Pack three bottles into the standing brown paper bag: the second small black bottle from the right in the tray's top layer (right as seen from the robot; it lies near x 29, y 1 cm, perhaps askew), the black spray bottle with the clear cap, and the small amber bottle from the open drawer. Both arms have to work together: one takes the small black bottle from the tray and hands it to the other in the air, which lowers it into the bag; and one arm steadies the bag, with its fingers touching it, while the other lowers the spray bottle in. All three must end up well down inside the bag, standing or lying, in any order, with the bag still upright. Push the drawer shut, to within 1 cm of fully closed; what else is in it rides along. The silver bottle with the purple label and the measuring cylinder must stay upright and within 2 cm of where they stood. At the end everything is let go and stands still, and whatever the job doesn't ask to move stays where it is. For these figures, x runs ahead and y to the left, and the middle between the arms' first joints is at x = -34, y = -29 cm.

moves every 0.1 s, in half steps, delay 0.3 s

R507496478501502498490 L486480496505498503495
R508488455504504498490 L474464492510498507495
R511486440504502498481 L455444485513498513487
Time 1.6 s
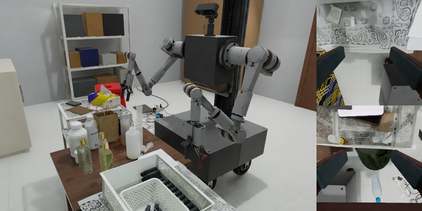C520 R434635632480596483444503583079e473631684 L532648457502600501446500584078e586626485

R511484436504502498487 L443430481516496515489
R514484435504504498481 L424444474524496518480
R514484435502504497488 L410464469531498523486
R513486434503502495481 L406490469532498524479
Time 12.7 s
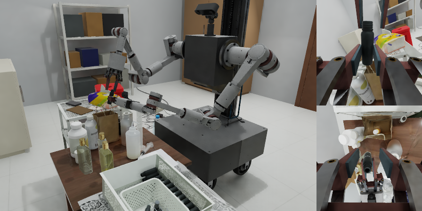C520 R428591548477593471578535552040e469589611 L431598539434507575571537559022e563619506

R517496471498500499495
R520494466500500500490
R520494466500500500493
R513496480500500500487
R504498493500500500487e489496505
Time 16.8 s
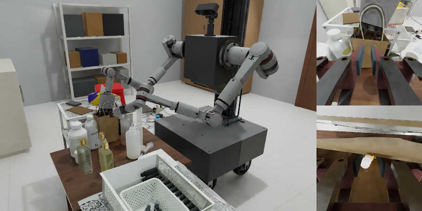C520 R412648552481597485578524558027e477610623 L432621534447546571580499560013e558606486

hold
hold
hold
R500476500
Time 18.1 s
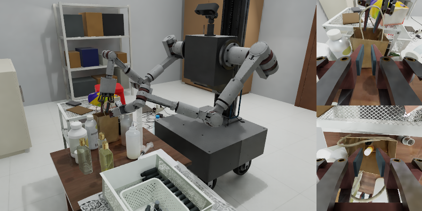C520 R417623556482597485579523557026e472603620 L432621534447546571580500560013e558606485

R565518555504506505504
R551530546504504505500
R523548523
R495562504
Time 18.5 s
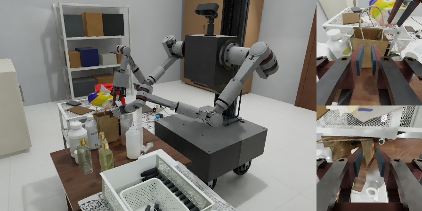C520 R434621570476597489580526554027e477612625 L432621534447546571580500560013e558606485

R489558498e503526531
R492548497e498518528
R494526501
R501508503
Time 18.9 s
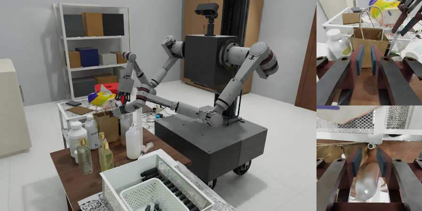C520 R436630573475596490580526554029e481618630 L432621534447546571580500560013e558606485

hold
hold
hold
R498512499500512500500
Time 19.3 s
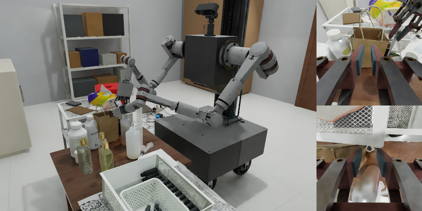C520 R435635573475596491580526554029e481621633 L432621534447546571580500560013e558606485

R497526498502524501500
R497532498502516501500
R495530497502508501500
R496528499
R496526499e495508518
R497518501500500500494e489506517
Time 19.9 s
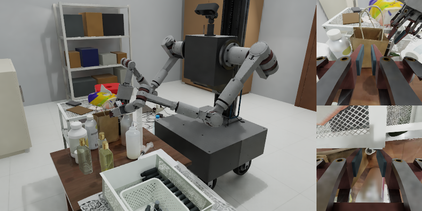C520 R433640573473596494586527544029e483622633 L432621534447546571580500560013e558606485

R497508501500500500494
R498502499500500500487
R500500500500500500487
R500500500500500500488
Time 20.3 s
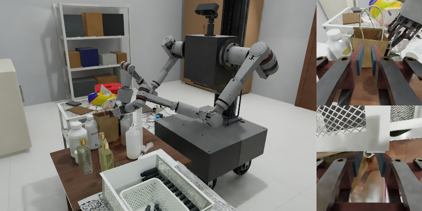C520 R433644572473596495586527543024e483623635 L432621534447546571580500560013e558606485

R502500501500500500488
R500500500500500500489
R500500500500500500494
R506480499500500500494
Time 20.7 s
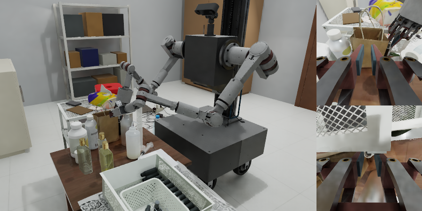C520 R432644572473596495586527543020e483623635 L432621534447546571580500560013e558606485

R511458498500500500494
R514436497499500502504
R516420498
R514406497499498502500 L491500518
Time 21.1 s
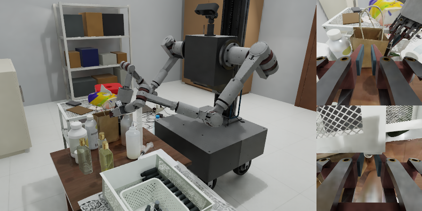C520 R434643573474596496587525543019e483622634 L432621534447546571580500560013e558606485

R511398498499494502500 L481502533
R508390496494486506500 L478500541500498500500
R505388496490478508500 L478500541
R499388494489474509500 L480502542500498500500e488492511
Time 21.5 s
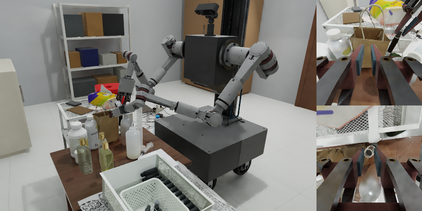C520 R437623573473596495586526544019e476613627 L430621537447547571580499560013e557605486

R494386491487474508500 L477502542e487490508
R465430470494486501500 L482508531498498499500
R438472452501496496500 L485510526
R435498450504500493500 L493516517
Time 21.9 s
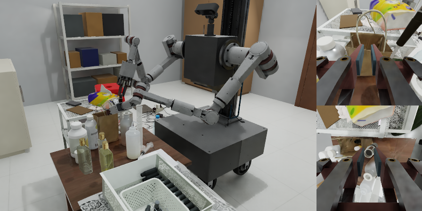C520 R438602572471594484576533556019e470603622 L425622544446547570579499562013e554604489

R435512450506504492500 L497518508
R447516460506504492500 L498520503e504498486
R458510470504502493500 L498522503e505498484
R479506484 L500514500
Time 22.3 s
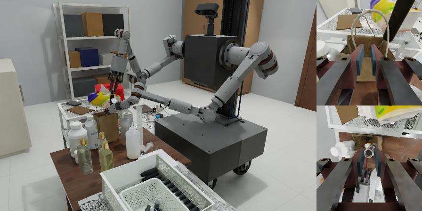C520 R424597561475595484576530558019e464593618 L422624549445547569578500562013e552603491

hold
hold
hold
hold
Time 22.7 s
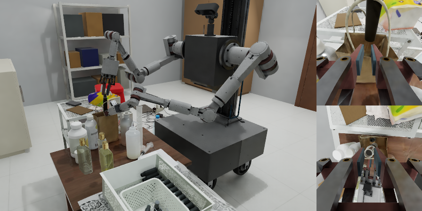C520 R418599557478596486577526558019e462589617 L421626550445547569578500562013e552603490

R498526499501500498500
R496552495503500495500
R493578493507500490500
R490594493508498488500
R490598493509498489500
R493600493511500488500
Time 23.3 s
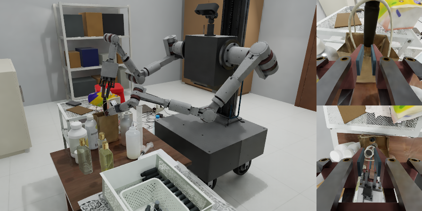C520 R417607556480597488578523558019e463591617 L421626550445547569578500562013e552603490

R494588494507500490500
R497578498504500493500
R499568502
R501560503
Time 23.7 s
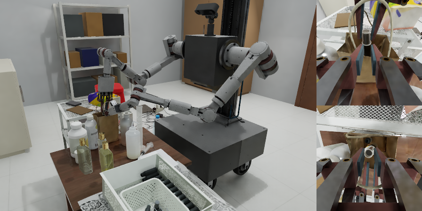C520 R416625554487599493579514560019e465595619 L421626550445547569578500562013e552603490

R502548501
R502538501
R502520501500500500514
R502508501500500500507
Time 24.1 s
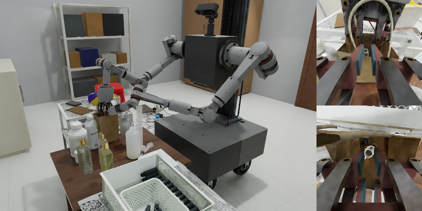C520 R415639553489599494579512560019e467600620 L421626550445547569578500562013e552603490

hold
hold
hold
hold
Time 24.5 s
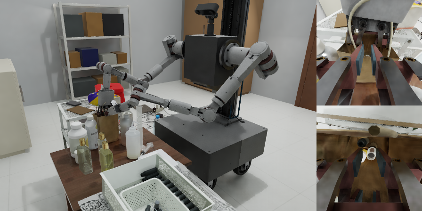C520 R416643553490599494579512561027e468602621 L421626550445547569578500562013e552603490

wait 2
R500474500
R500448500
R500424500
R500406500
R525414524497502508500 Le504494483
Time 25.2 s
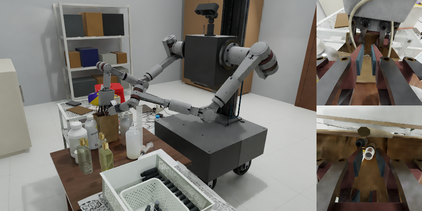C520 R416641554490599495579510561026e468601621 L421626550445547569578500562013e552603490

R550426552497504512500 Le503494481
R568458571495506516494 L504484493
R581484585495508518494 L506464492
R579498591494508520487 L514460478501500503506
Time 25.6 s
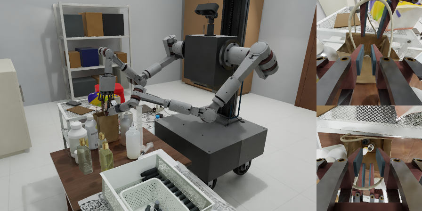C520 R419621558486599494579514560026e466597620 L422626550445546569578500562013e553602489

R577508594494508520489 L522462467501500503506
R566524604498508513490 L528466454500498500514
R556536607502508508500 L532466452500500500511
R543546605503508509500 L528470458500500500523
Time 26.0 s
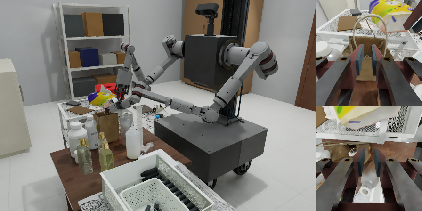C520 R438617578471595491579529554012e473613630 L425620545445547569578500562017e555601484

R537556604504508508500 L523474465500500500518
R526566584504506505495 L522474467500500500529
R514570559503504502495 L521474468500500500520
R505574539 L520474473500500500528
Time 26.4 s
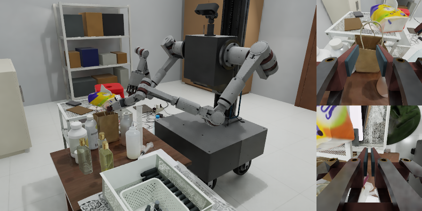C520 R449627601465593494580533549006e480627646 L431613536445547569578500562042e559601477

R497580522 L519476472500500500518
R495570511 L510486485502500501512
R498558511 L503496499
R500532507500500500504 L502500504
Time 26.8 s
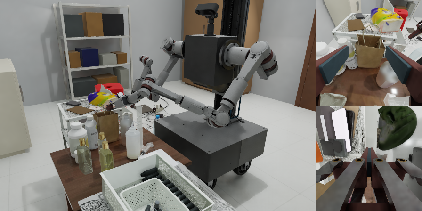C520 R449642610463593496581535548000e489636662 L435608529445547569578500563075e562600473

R502510504
L499498504
L499500504
hold
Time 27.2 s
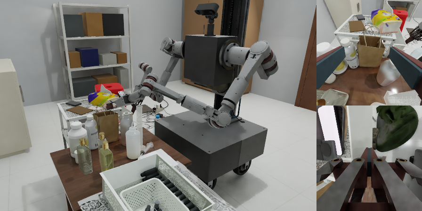C520 R449650611463593497581534548000e495639669 L436607528444547569578500563077e562600472

hold
hold
hold
R488500492
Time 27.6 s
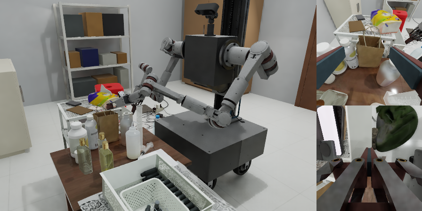C520 R449650611463593497581534548000e495640669 L436607529445546569578500563077e563600471

R479500488498500503500
R474498485496500507500
R474500485497500508500
R467500481494500513500
R459500475488500518500
R458502477488500518500
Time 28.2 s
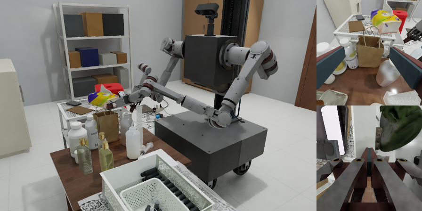C520 R445650608460592495580537548000e495639670 L436607529445546569578500563077e563600471

R458502477490500519500
R466502482493500514500
R473502487495500511500
R477500487496500507500
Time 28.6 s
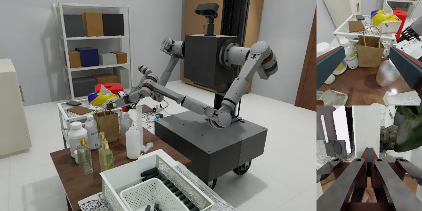C520 R435649602448584487573552544000e496640673 L436607529445546569578500563077e563600471

R484502492498500503500
R491500496
hold
hold
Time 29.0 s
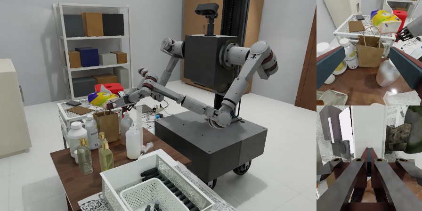C520 R430649599442580483569559542000e496641677 L436607529445546569578500563077e563600471

hold
R518494512
R535486523
R538476523504498493514
R535472523508496488511
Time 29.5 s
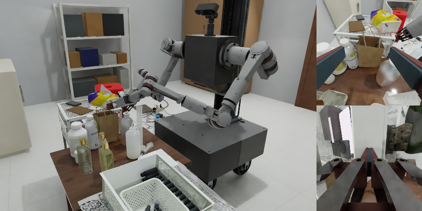C520 R430649600441579483568560541000e496641677 L436607529445546569578500563077e563600471

R528464519508494484525
R526460515512494479517
R518462509509496487528
R511464505504498493519
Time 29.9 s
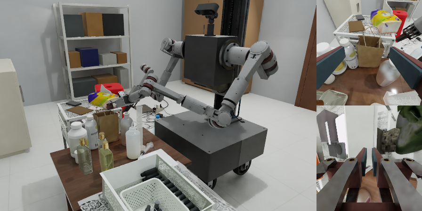C520 R437645606447584487572552545013e495640675 L436607529445546569578500563077e563600471

R510468507504500493529
R508468503504500493519
R509468504504500493529
R509468504502500494519
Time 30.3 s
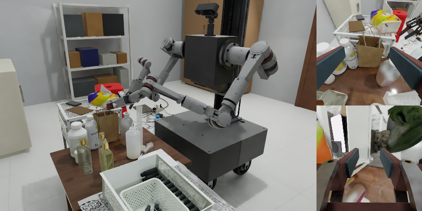C520 R442638609456590491576542550045e487636665 L436607529445546569578500563077e563600471

R503482499499500497512
R498494499
hold
hold
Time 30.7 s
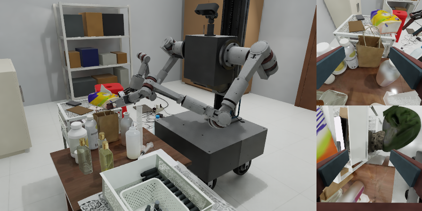C520 R444631609461592494578537550077e482632658 L436607529445546569578500563077e563600471

hold
hold
hold
hold
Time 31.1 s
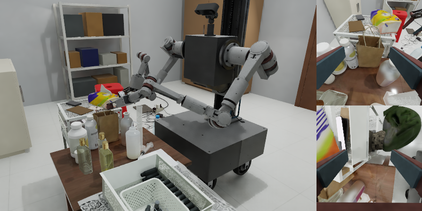C520 R444631609461592494578537550077e481632658 L436607529445546569578500563077e563600471

hold
hold
hold
hold
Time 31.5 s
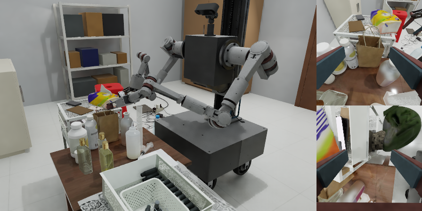C520 R444631609461592494578537550077e481632658 L436607529445546569578500563077e563600471

hold
hold
hold
hold
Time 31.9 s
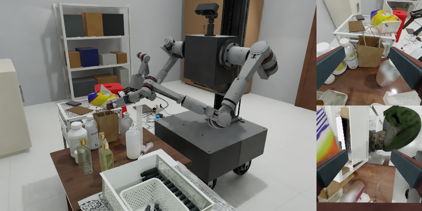C520 R444631609461592494578537550077e481632658 L436607529445546569578500563077e563600471

done
